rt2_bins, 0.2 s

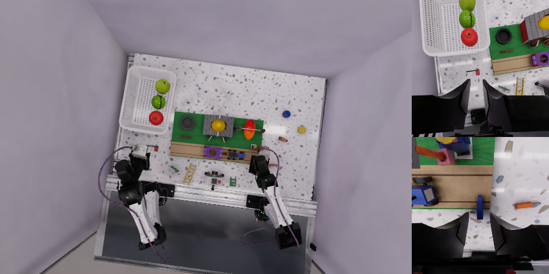R 201 -227 29, 37 2 -93, 3 -100 -1, 43. L 206 337 238, 76 -9 -65, -12 -99 -1, 27. Camera 274 52 1429, 4 1 -100, 13 -99 -1

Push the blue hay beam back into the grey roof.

0 128 128 128 128 128 128 131 128 128 128 128 128 128 174
